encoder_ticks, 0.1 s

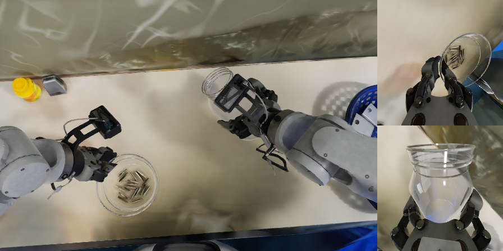R joints 8 -34 -20 -114 -16 13 27, 469 -99 101, 55 49 -68, 76 -62 17, 108. L joints 55 -28 -47 -118 13 -2 -67, 333 183 51, 10 -43 -90, -69 -68 24, 2. Camera 233 3 797, 25 0 -97, 1 -100 0
2135,1656,1816,747,1862,2195,2358,108,2674,1732,1508,703,2198,2021,1284,2

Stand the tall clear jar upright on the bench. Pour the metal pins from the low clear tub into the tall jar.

2074,1654,1823,732,1844,2274,2240,67,2672,1733,1511,703,2197,2021,1286,0
